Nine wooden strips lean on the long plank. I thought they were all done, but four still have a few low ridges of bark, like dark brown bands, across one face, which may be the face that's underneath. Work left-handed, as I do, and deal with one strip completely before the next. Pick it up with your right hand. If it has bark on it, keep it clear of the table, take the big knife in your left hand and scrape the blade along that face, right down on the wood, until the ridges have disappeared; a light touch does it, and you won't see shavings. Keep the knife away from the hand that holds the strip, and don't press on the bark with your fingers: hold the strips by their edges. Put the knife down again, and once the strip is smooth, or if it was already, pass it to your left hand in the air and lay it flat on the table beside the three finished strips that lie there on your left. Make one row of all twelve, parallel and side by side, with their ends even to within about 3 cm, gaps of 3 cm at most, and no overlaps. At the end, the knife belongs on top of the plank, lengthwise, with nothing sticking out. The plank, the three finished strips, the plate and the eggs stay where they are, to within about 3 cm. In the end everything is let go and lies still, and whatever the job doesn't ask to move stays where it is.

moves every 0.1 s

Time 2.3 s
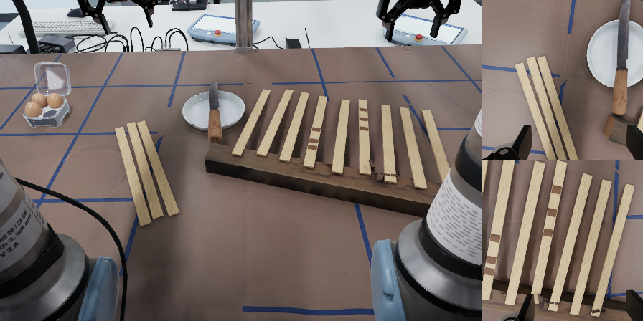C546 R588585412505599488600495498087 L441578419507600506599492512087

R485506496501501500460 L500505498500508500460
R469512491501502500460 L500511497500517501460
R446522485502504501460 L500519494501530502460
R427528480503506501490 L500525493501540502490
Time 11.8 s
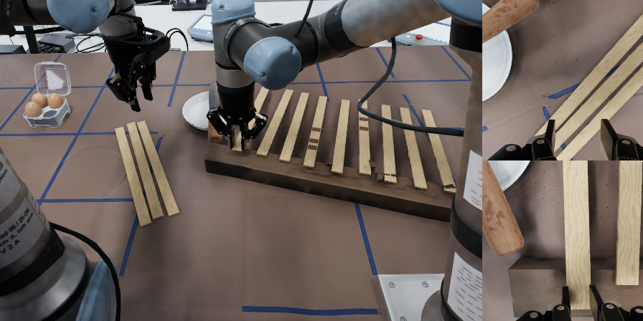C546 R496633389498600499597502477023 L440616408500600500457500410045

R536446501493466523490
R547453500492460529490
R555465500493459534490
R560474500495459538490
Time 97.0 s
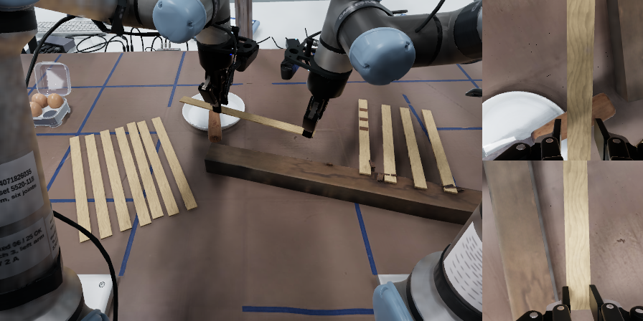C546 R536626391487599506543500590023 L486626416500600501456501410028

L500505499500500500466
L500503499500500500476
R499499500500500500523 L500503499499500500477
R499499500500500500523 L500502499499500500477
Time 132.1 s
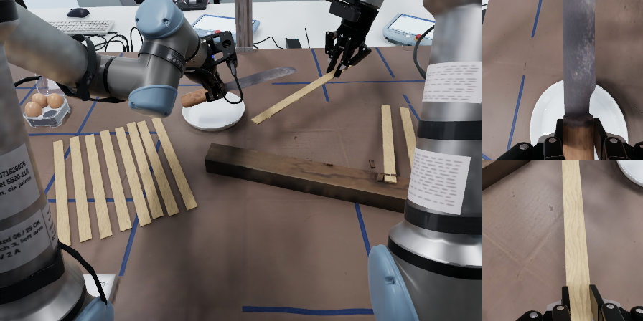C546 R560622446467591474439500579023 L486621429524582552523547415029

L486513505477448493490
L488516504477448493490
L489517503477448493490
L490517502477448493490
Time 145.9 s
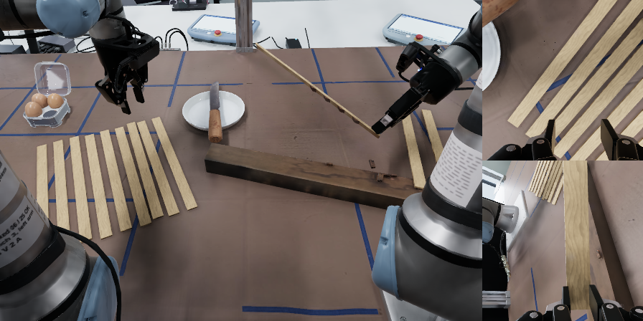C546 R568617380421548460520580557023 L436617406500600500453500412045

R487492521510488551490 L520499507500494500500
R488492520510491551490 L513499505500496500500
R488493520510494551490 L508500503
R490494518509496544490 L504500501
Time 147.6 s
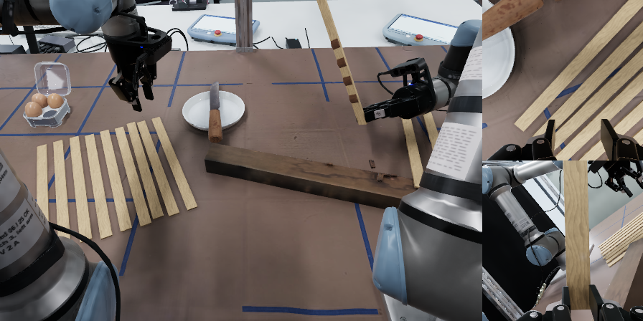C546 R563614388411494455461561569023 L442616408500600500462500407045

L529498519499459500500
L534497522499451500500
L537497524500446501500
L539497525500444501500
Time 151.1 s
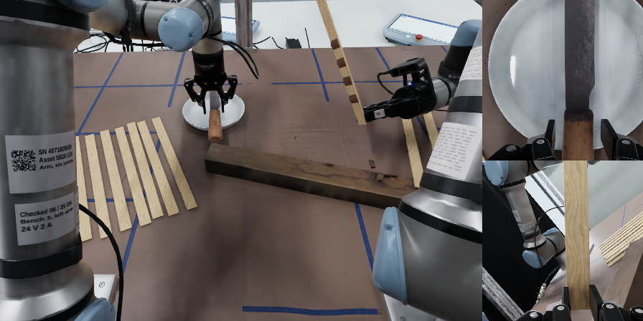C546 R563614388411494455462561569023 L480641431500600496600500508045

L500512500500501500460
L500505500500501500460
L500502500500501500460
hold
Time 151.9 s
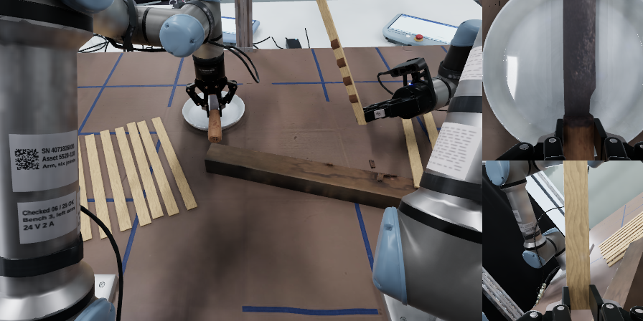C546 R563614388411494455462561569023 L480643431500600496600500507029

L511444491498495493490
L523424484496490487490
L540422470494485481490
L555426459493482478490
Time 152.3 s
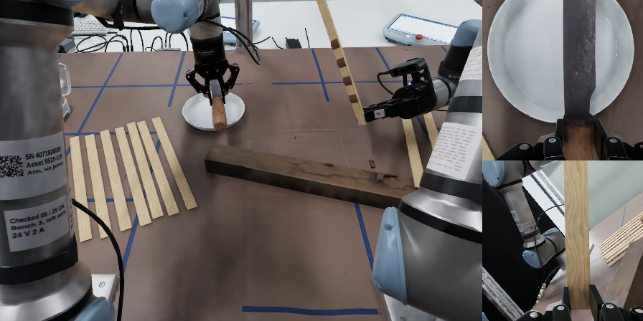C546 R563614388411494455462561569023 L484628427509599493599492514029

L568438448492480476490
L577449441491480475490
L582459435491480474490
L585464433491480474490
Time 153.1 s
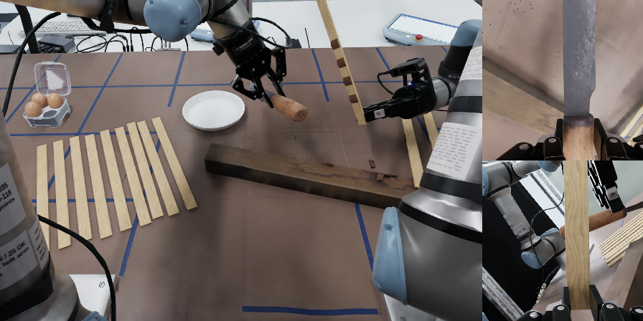C546 R563614388411494455462561569023 L522609396552585489578459548029

L588469432491480474490
L589469433491480474490
L591470439491481474490
L593471445491481474490
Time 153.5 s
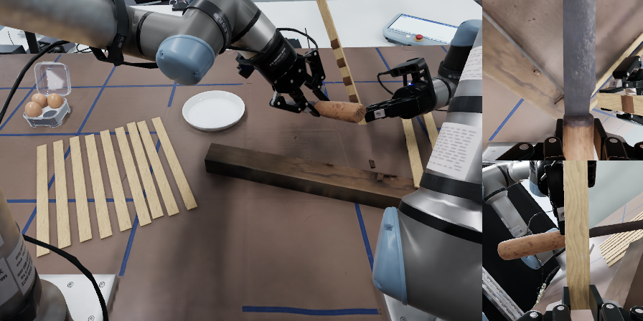C546 R563614388411494455462561569023 L543602380570571493558449563029

L583476464492485479490
L572482481494490485490
L550488492496494490490
L532491499498497494490
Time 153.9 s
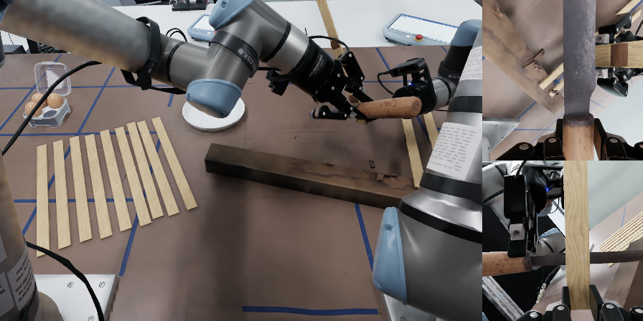C546 R563614388411494455462561569023 L560598373580560497544446572029

L518495501499498497490
L509496501
L505497501
L502498501
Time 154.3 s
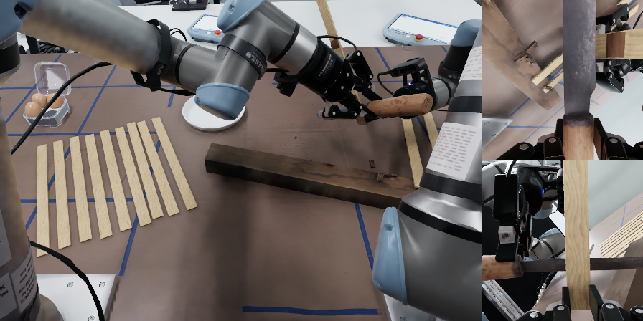C546 R563614388411494455462561569023 L564597373581559497542446573029

L501498501
hold
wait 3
L503500501
L507501503
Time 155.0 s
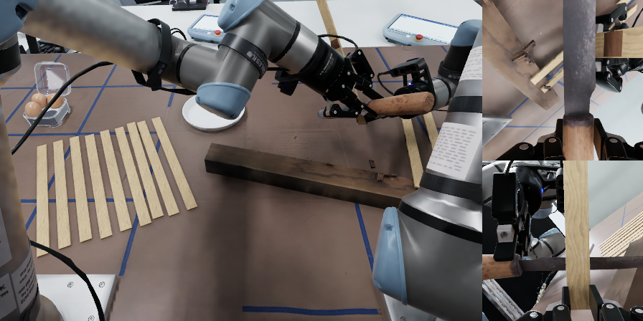C546 R563614388411494455462561569023 L564597374581559498542445573029

L510501504
L513503505
L511502505
L508501504
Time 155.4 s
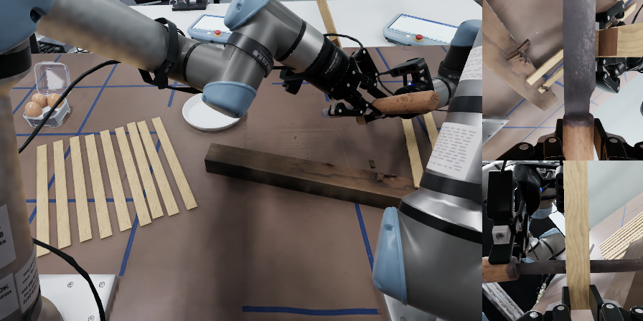C546 R563614388411494455462561569023 L567597375581559498542445573029

L504497506
L500492508
L497485513
L495477518
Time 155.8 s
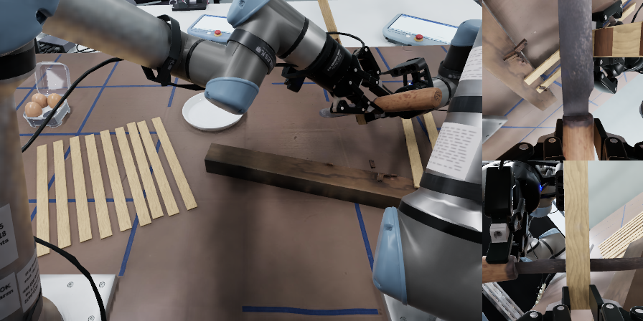C546 R563614388411495455462561569023 L567596376581559497542446573030

L493471522
L493467524
L492466525
L492466525
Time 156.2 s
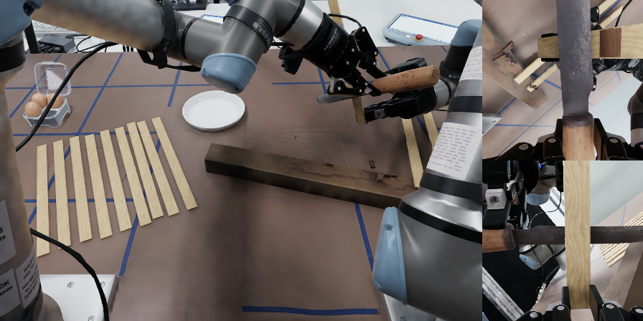C546 R563614388411495455462561569023 L566589382581559497542446573030

L492466525
L492466525
L492466525
L492466525
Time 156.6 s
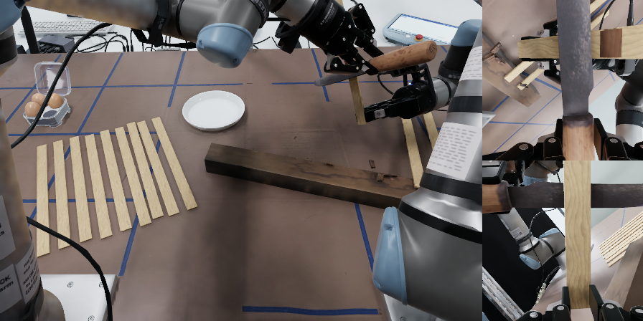C546 R563614388411495455462561569023 L564581388581559497542446573030

L492466525
L492465525
L492465525
L491465525
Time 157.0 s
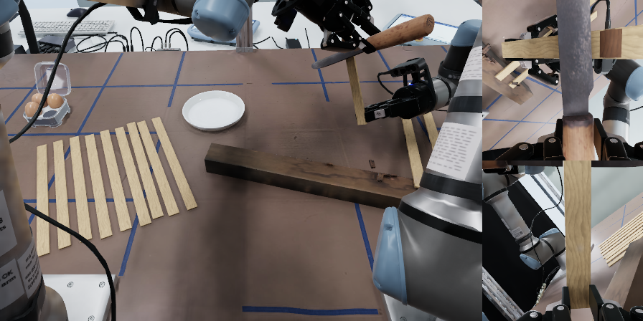C546 R563614388411494455462561569023 L563573394581559497542446573030

L491466525
L491466525
L486466521
L481466518
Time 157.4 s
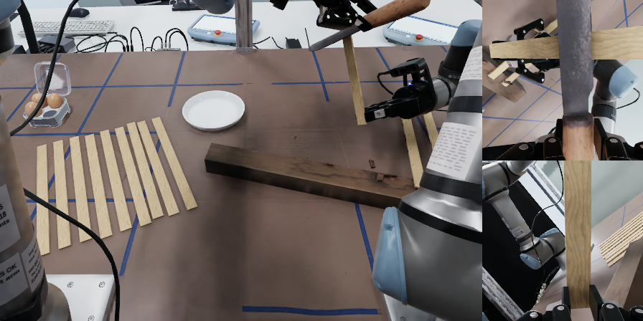C546 R563614388411494455462561569023 L560565400581559497542446573030

L466477502500499502490
L452487487499498504490
L447514473497494513490
L446540463494490521490
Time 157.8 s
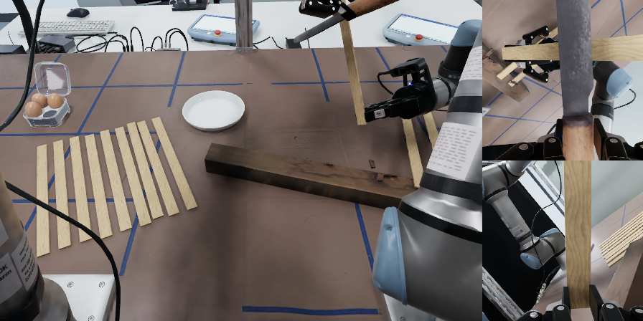C546 R563614388411494455462561569023 L551562399578562499543448574030

L455563460493486528490
L464580460492484533490
L473590460491483535490
L478595462491483536490
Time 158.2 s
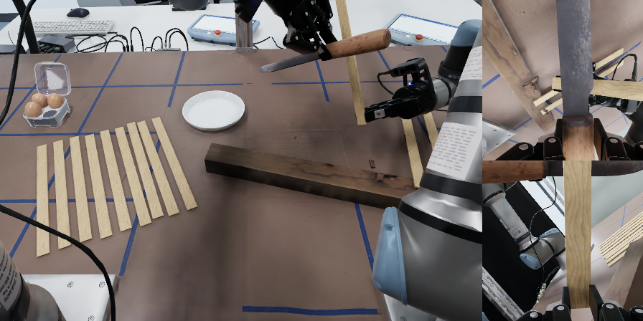C546 R563614388411494455462561569023 L542579390560580503544464582030

L480598463491482536490
L482600464491482537490
L483601467491482537490
L485602469491483537490
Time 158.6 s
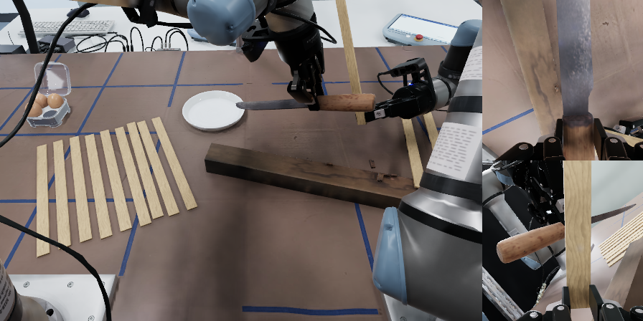C546 R563614388411494455462561569023 L537603381532595504540483590030

L487601475492484535490
L490599481493485532490
L493585487495489524490
L495572492497493516490
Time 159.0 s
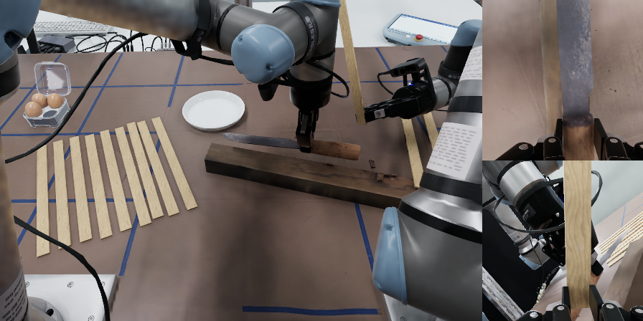C546 R563614388411494455462561569023 L534626377506600501531497595030

L497549495498496509516
L499531498499498504516
L499517498499499502516
L499510499500500501516
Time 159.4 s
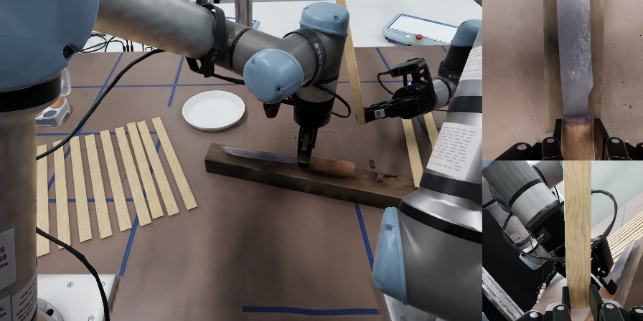C546 R563614388411494455462561569023 L534635376500600500529500596039

L499488499500500500514
L498470499
L491453501500488500500
L486440504500475500500
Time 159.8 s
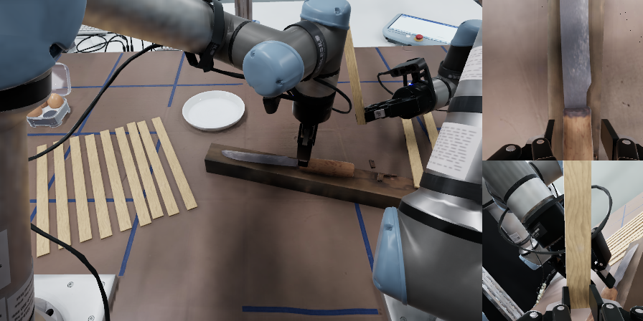C546 R563614388411494455462561569023 L533630376500600500526500597046

L473442508500462500500
L462446512500453500500
L451457515500447500500
L444466517500445500500
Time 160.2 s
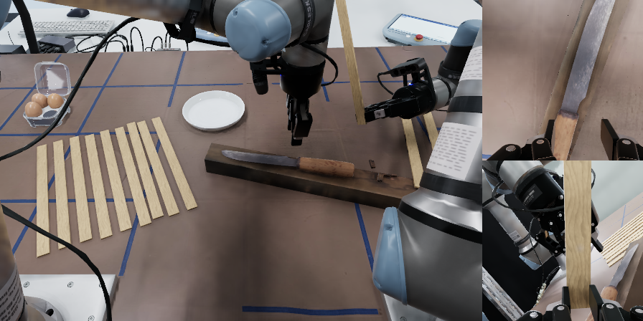C546 R563614388411494455462561569023 L525617379500600500491500600046

L438478518500443500500
L435485518500443500500
L434492519500442500500
L433496519500442500500
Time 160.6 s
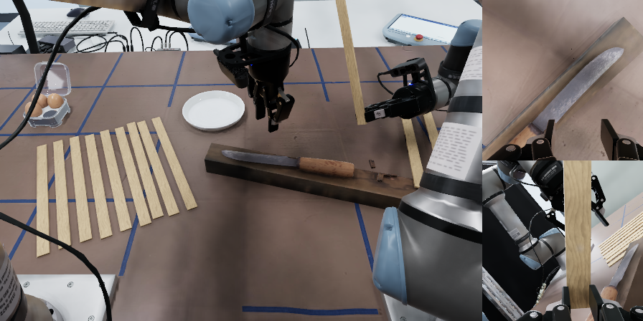C546 R563614388411494455462561569023 L511613384500600500446500584046

L433500519500442500500
L432501520500442500500
L432502520500442500500
L432502520500442500500
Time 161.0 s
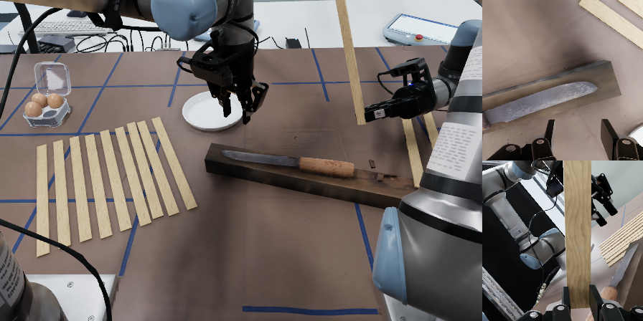C546 R563614388411494455462561569023 L495614389500600500413500549046

L432503519500442500500
L432503519500442500500
L432503519500442500500
L433503519501442500500
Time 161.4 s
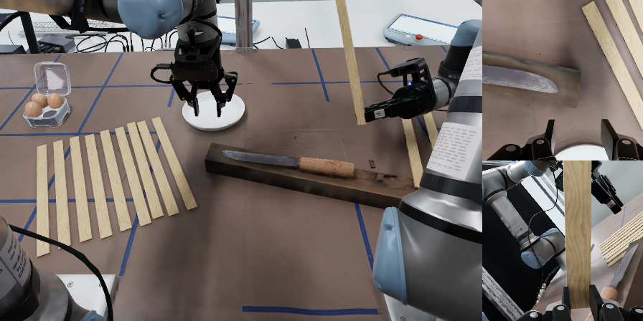C546 R563614388411494455462561569023 L479614395500600500400500503046

L433503519501442500500
L433503520501443500500
L432503520500443500500
L432503520500443500500
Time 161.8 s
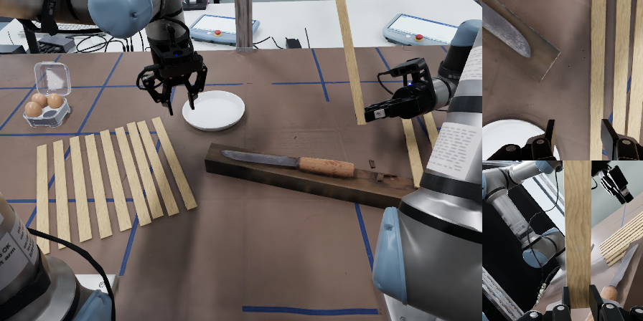C546 R563614388411494455462561569023 L463615400500600500410500456046

L433503519500443500500
L433503519500443500500
L442502516500450500500
L450502514500457500500
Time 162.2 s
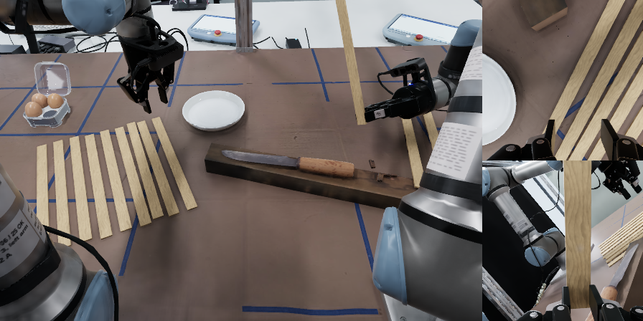C546 R563614388411494455462561569023 L447616405499600500439499421046

L465501509500470500500
L478500506500481500500
L488500503500490500500
L494500501500495500500
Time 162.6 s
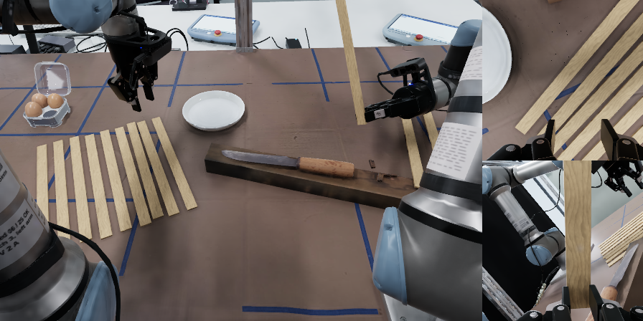C546 R563614388411494455462561569023 L441616407499600500456500410046

L497500500
hold
hold
hold
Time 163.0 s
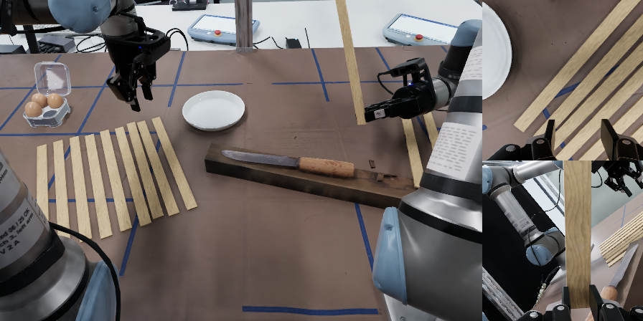C546 R563614388411494455462561569023 L440616407499600500457499410046

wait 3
R497505501503501492490
R494510502506502485490
R486515502510503473490
R480518502514504463490
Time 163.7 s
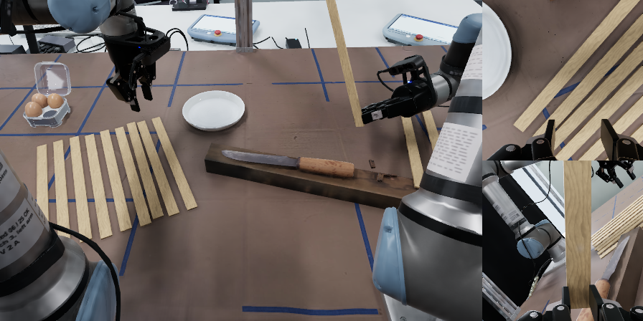C546 R562616388410506456469563572023 L440616407499600500457500410046

R474518502517505456490
R470517503519506452490
R468515503520507450490
R468513504521507449490
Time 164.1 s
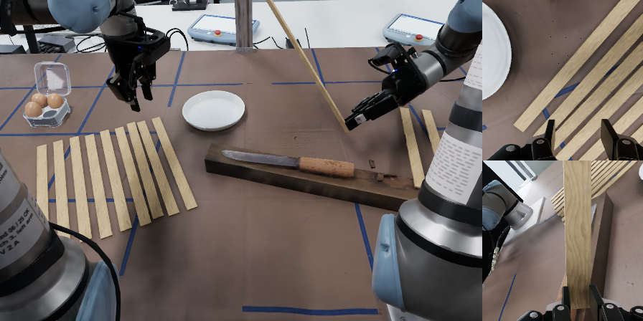C546 R555621389420546462496559581023 L440616407499600500457500410046

R468511503521507449490
R467509503521507449490
R467508503522507449490
R467507504522507449490
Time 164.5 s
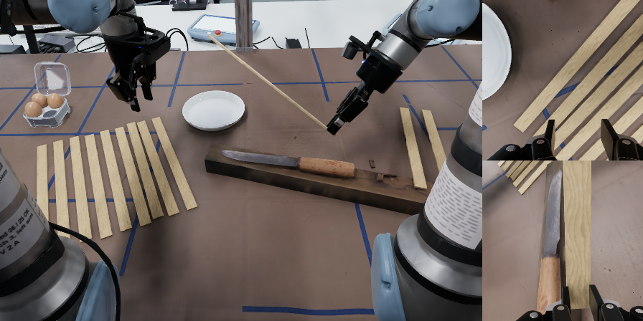C546 R547624389447581475522542588023 L440616407499600500457500410046

R468506504522507449490 L513500503
R468505504522507450490 L527500506
R472503504520506457490 L548500511
R476502503517506463490 L566500514
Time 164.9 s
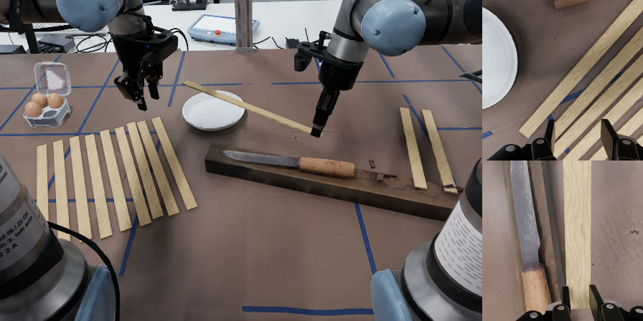C546 R540626390485598490539515591023 L446616408500600500457500410046

R483500502512504475490 L580500517
R489500502508503484490 L588500518
R494499502505502492490 L591500518
R497499501503501496490 L591501518
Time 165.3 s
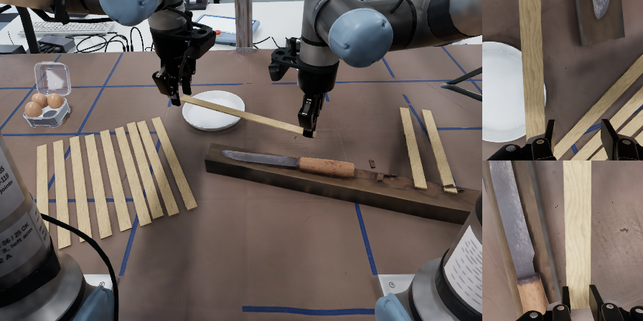C546 R537626390501600498543501590023 L466616412500600500457500410046

L579501515
L567501513
L546501509
L529501506
